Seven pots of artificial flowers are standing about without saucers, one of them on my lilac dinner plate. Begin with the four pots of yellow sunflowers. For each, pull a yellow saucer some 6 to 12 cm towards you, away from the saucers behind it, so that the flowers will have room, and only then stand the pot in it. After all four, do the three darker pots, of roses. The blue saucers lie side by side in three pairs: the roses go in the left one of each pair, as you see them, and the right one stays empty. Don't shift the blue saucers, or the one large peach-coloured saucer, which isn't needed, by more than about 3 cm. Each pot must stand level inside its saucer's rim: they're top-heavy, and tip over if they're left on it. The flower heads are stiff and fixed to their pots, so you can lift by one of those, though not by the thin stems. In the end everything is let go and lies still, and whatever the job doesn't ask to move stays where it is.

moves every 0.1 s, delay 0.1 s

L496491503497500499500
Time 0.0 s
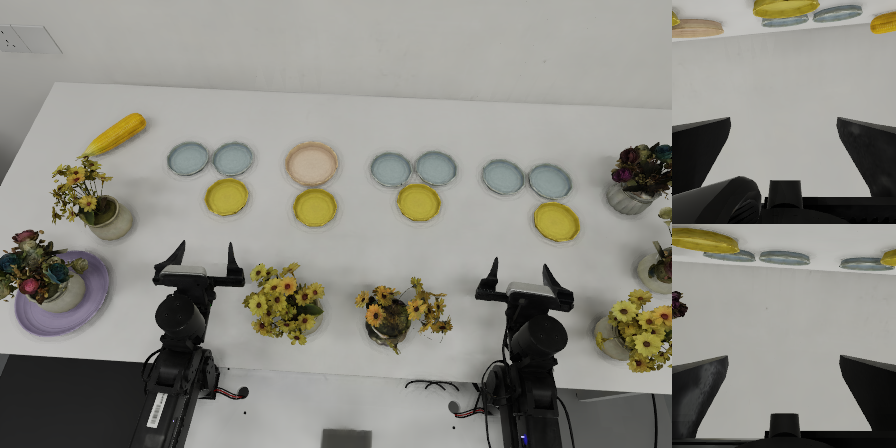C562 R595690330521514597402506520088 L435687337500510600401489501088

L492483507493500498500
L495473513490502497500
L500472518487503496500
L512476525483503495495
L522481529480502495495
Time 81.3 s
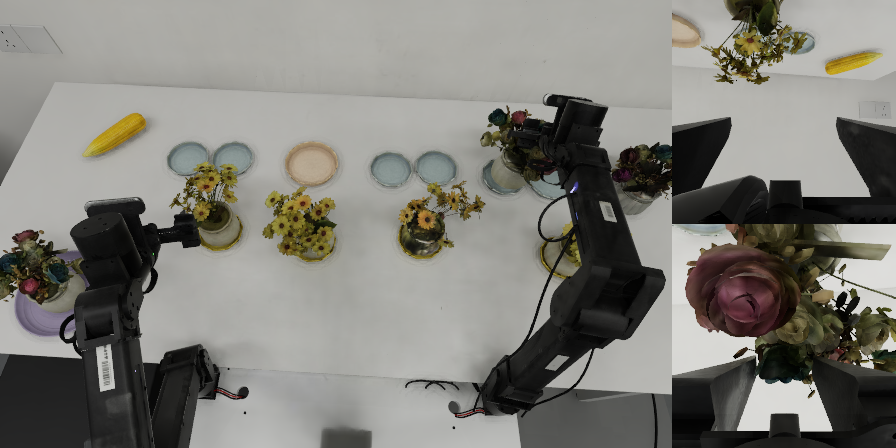C562 R613675400518561578403499523043 L422655336489553584401499487087

R498488506505499499490
R499489505504499500490
R499489504504500500490
R499490504504500500490
R500492503503500499490
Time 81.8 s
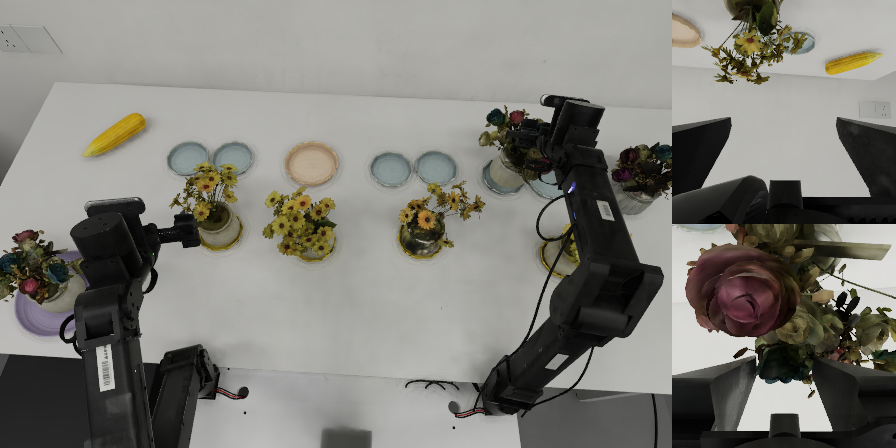C562 R613674401518559579402499522043 L422655336489553584401499487087

R500494502
R500496501
R500497501
R500498500
hold
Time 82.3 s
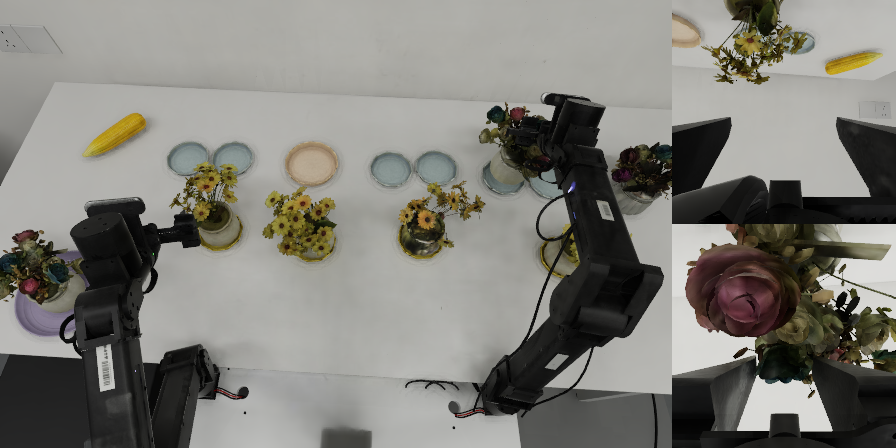C562 R613672401518557580402499522043 L422655336489553584401499487087

hold
hold
hold
R499508500501500499490
R499515500503500498490
R499518500502500498490
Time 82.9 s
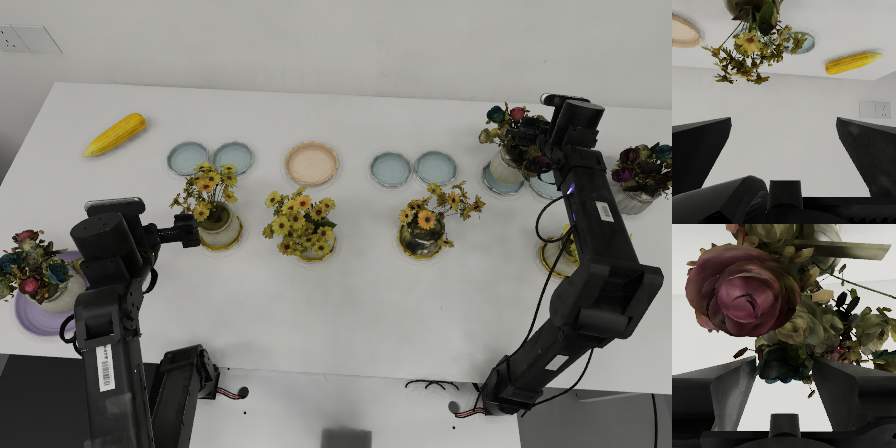C562 R612675401518556581402500522043 L422655336489553584401499487087

R500515501
R501512501
R501514501
R501511501
R501506501
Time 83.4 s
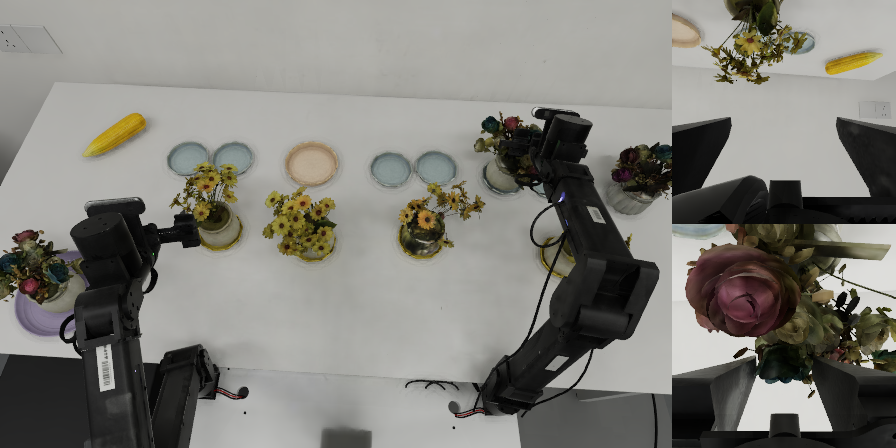C562 R612680401519555582402501522043 L422655336489553584401499487087

R501503501
R501503500
R501504500
R501504500
R501503500
R501503500
R501502500
R500502500
R500502499
R500502499
R500502499
R500502499
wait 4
R500501499500500500522
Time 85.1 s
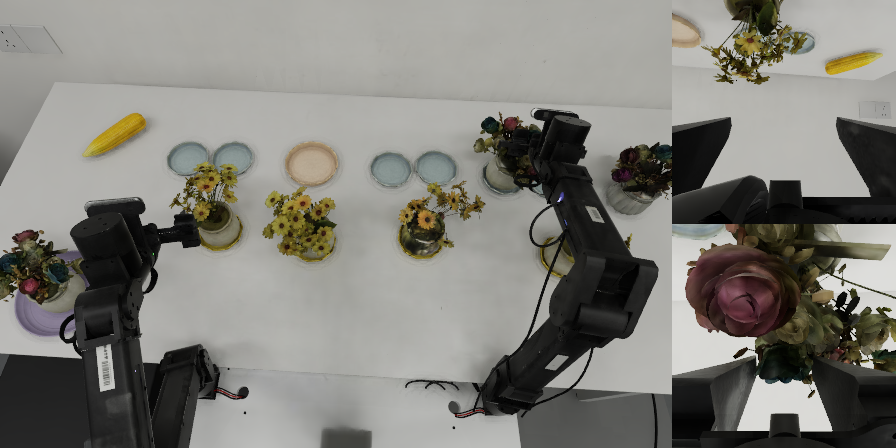C562 R612681401519554582402501522043 L422655336489553584401499487087

R500501499500500500522
R500501499500500500519
R499501499
hold
hold
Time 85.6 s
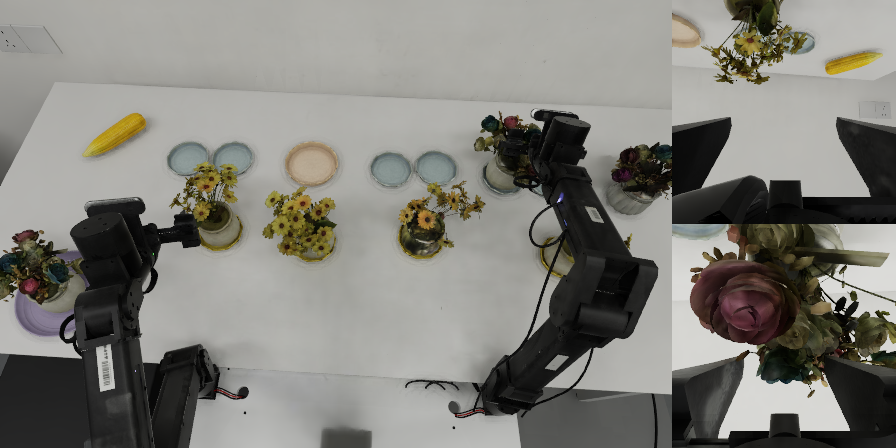C562 R613681401519554582403501522063 L422655336489553584401499487087

hold
R498495490
R496489481
R495482472 L489490498501495500500
R494479468 L477481495502490500500
R492479458497500500500 L461489485503483501494
R491480450494500501500 L451504476503480501494
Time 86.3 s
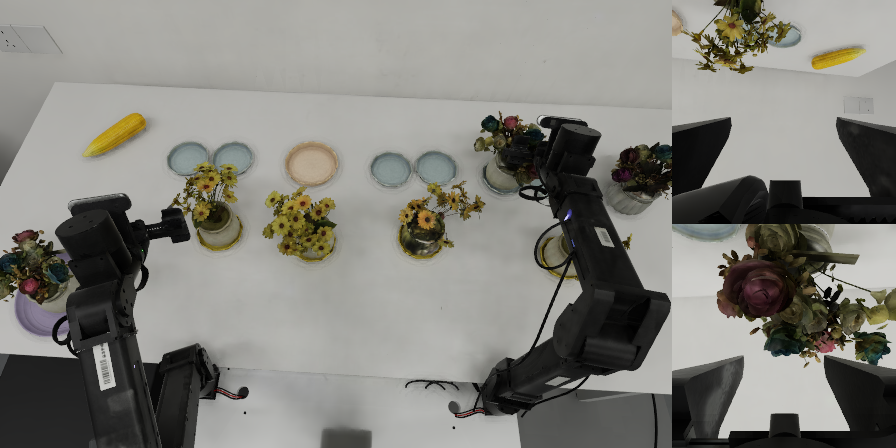C562 R610672388519554582402501522063 L414651334477551583404499474086

R492484442493501502508 L449518466501477501486
R493488438492502502508 L451523462501477502489
R493490437494502502513 L455527460499479500484
R494489436496502501509 L458529461497482499489
R494489436499503501513 L464527470497489498494
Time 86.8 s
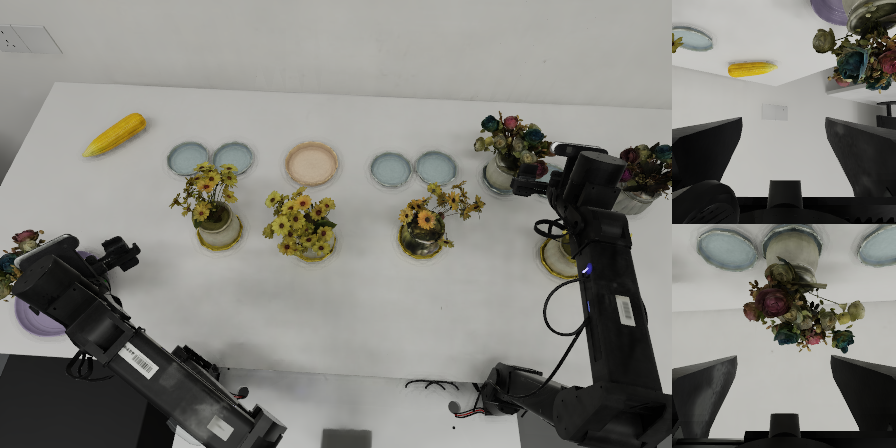C562 R605664359519560578403501523078 L389663317447553566422499438063

R495489436501503501509 L468525477497494497500
R495489441503503500506 L474520488498498497500
R495490445504503500500 L478517496498499498500
R496492454503503500500 L487508501
R497493461502502500500 L494502500
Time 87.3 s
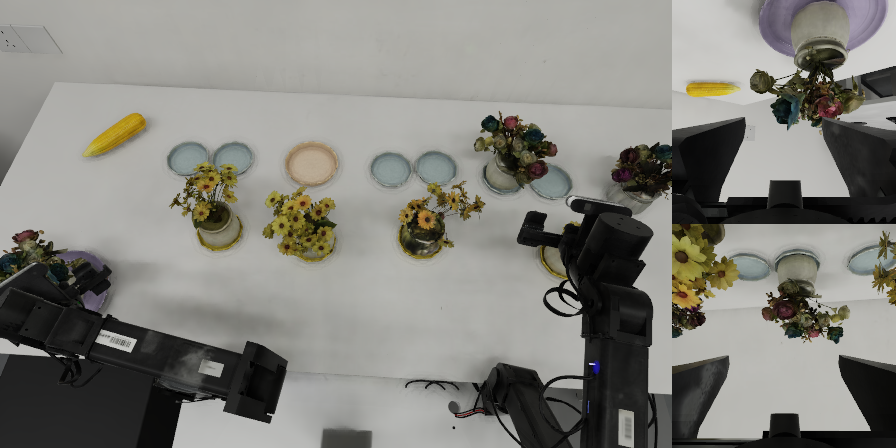C562 R601658332522555580404500527087 L376673311445559560426501432063

R499497478
R499499491
hold
hold
hold
